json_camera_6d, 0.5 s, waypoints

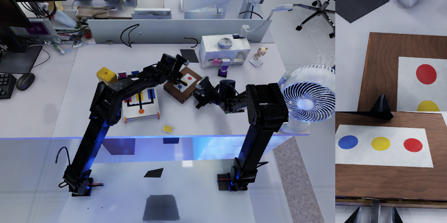R 145 -90 974, -62 -26 74, 69 -64 35, 29. L 56 -177 990, 46 -14 88, 76 57 -30, 0. Camera 832, 1 -48 -88
{"right": {"position": [0.145, -0.090, 0.974], "rotation": [-0.382, -0.724, -0.574, 0.688, -0.638, 0.346], "gripper": 0.029}, "left": {"position": [0.056, -0.177, 0.990], "rotation": [0.458, -0.809, -0.369, 0.764, 0.570, -0.303], "gripper": 0.000}}

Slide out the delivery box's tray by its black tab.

{"right": {"position": [0.145, -0.090, 0.974], "rotation": [-0.380, -0.724, -0.575, 0.688, -0.637, 0.347], "gripper": 0.000}, "left": {"position": [0.055, -0.175, 0.991], "rotation": [0.465, -0.812, -0.354, 0.764, 0.570, -0.304], "gripper": 0.000}}
